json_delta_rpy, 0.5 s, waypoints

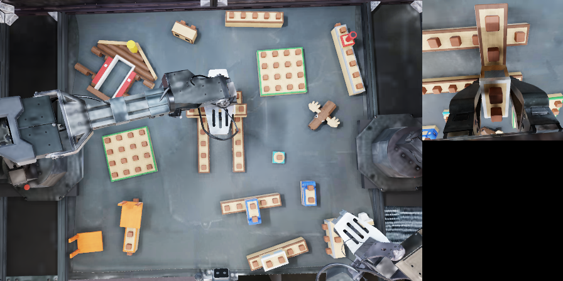R -175 -288 141, 0 0 -100, -71 -70 0, 44. L 124 -14 56, 0 -3 -100, 100 -1 0, 31. Camera -8 15 856, 7 1 -100, -3 -100 -1

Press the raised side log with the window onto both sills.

{"right": {"position": {"x": -1.4, "y": -2.0, "z": -2.2}, "rotation": {"roll": -0.2, "pitch": -0.4, "yaw": 0.5}, "grip": 0.69}, "left": {"position": {"x": 3.4, "y": 1.4, "z": 4.6}, "rotation": {"roll": -0.8, "pitch": -0.2, "yaw": 0.7}, "grip": 0.00}}
